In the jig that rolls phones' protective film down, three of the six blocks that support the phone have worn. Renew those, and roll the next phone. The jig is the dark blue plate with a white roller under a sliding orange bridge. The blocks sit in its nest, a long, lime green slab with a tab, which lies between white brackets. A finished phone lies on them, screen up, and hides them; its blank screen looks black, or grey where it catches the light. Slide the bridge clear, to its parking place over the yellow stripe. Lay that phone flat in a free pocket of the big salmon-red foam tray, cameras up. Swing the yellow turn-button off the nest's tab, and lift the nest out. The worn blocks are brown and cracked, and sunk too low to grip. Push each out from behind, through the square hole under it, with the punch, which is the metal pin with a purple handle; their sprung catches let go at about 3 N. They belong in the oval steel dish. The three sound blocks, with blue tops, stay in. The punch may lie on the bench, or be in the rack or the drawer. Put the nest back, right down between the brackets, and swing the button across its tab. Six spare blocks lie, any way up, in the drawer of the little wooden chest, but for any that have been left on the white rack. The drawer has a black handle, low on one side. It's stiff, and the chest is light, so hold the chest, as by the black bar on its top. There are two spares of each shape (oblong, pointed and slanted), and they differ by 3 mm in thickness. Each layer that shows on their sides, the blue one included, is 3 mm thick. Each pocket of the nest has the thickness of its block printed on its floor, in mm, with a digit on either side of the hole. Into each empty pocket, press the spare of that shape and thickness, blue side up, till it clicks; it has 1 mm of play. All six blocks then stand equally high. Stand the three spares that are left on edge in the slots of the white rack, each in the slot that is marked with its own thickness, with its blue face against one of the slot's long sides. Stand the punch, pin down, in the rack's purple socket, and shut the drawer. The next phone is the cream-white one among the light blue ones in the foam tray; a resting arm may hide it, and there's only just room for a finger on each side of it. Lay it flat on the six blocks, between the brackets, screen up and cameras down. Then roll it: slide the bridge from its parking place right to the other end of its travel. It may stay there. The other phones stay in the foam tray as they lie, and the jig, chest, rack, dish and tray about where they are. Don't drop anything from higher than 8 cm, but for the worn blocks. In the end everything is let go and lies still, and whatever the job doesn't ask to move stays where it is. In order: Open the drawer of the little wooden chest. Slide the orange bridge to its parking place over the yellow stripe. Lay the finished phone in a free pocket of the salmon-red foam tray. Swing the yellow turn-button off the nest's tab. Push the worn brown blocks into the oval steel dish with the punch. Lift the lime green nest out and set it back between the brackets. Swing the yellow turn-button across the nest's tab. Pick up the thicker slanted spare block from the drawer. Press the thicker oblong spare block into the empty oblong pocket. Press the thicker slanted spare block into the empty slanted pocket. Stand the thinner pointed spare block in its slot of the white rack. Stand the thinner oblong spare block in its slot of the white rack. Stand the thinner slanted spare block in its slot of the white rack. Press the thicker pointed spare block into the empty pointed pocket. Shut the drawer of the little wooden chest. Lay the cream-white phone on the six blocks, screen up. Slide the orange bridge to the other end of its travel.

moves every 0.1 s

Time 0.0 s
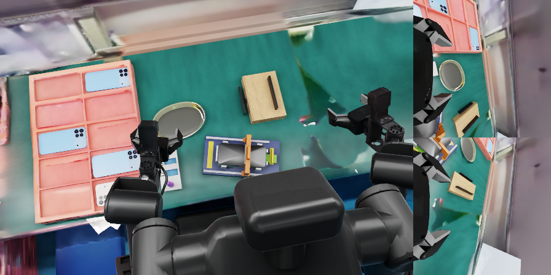C576 R607734341467558575591498541107e619727226 L470738319500560580600501499107e470731205

R491503505499503503487 L511501505496500499492
R481506509498507505487 L521501510493500498492
R468506515497513513468 L539500519490505493476
R476501511499509510475 L528504514490504495480e458497549
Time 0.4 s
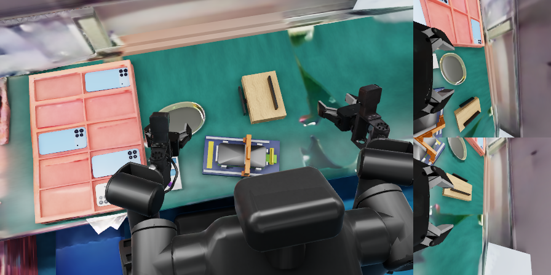C576 R599737344471558576595509529082e609731231 L479740322504566575600497497089e470733217

R473499513499510513484 L536510518482506493487e458494570
R469512517494513512474e471507523 L551518524477508491480e463490582
R456519520491509510478 L564527530472510489482e469486591
R462534520485502497465 L569537532471507493472e486485588
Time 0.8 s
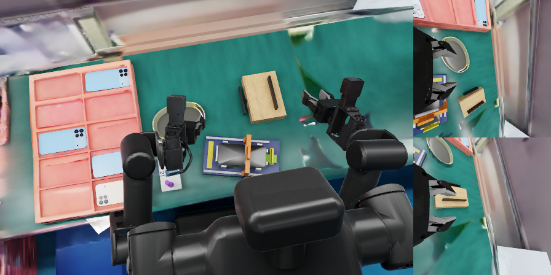C576 R587744350476563574597521513050e601734241 L496747330516578560599486492062e462732235

R460546520481496489476 L567544533473503498481e505486579
R458546520482491485475 L559542529483497504474e526492554
R469557518480491480486e524489562 L553535526491492506483
R473553515483493484492e508489552 L553535524493490507477
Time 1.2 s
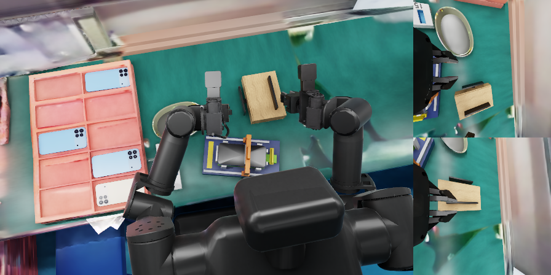C576 R572764356485583553598505519022e605732260 L518764343508591541599490503032e471728258

R478539513489497490500 L552535525494488508485
R488522507494500495500 L548533522495490506491e532484533
R490510503 L544531519496492504500e511474543
R498504502e512496506 L526523515497495505500
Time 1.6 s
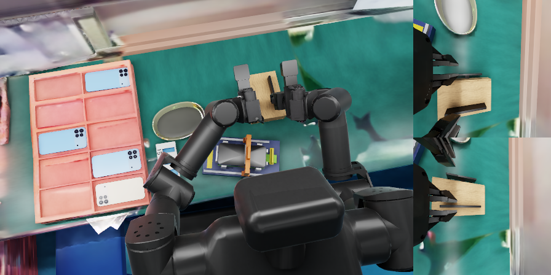C576 R567772359490588546598501519021e603730268 L537777351496594535598497519021e484722271

Re516496506 L514515510498499505500
R504501501 L508506506
L502500503
hold
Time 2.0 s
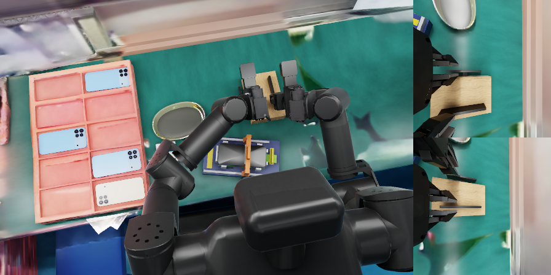C576 R567773359490588546598501519021e607730269 L539780353493594533598500520021e484718277

hold
hold
R501506501499500499495 L502506500501500499494
R502513502499500499495 L504512501501500499494
R501515502500499500494e518495503 L502516499500500500494
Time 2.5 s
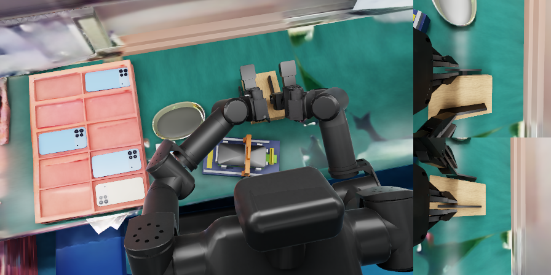C576 R567776360490588546598500520017e608729269 L540783354494594534598499520015e484717277

R501515500e521494503 L501515500
R502515499 L501513500
R500513498 L500511500
R500507499 L500506500
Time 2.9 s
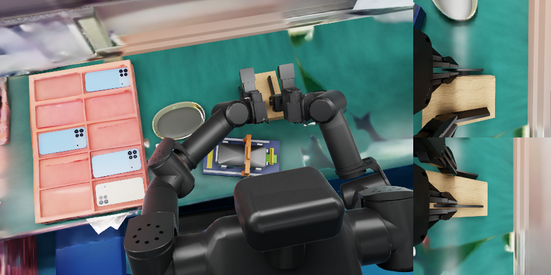C576 R567781360490588546598500520014e613728270 L540788354494594534598499520013e485717278

R500504498e505498502
R500502499500500500486e505498502 L501500500500500500487
R501500500500500499486 L501500500500500500487
R500500500500500499493 L500500500500500500494
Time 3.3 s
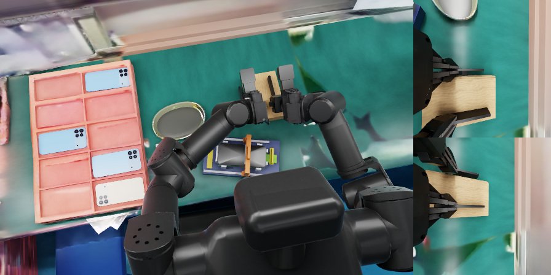C576 R568781360491588546598500520008e614727270 L540788354494594534598499520007e485716278

R500500500500500500493 L500500500500500500494
R500500500500500500493 L500500500500500500494
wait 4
R502500501 L498500500
R505500502500501499493 L496501501500499501494
R506500502 L489502500
R508500503500501498493 L483503500
R510500504501501497493e510495505 L472503498500499502493e476499500
